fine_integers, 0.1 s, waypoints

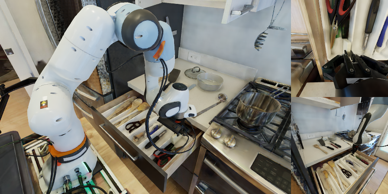R 507 -109 -93, 9 2 -100, -5 100 1, 16. Camera -34 -491 652, 51 62 -60, 76 -65 -3
50652,-10867,-9255,-733,30531,220,1646

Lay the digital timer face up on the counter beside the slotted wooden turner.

48981,-10730,-4251,-695,30546,260,1
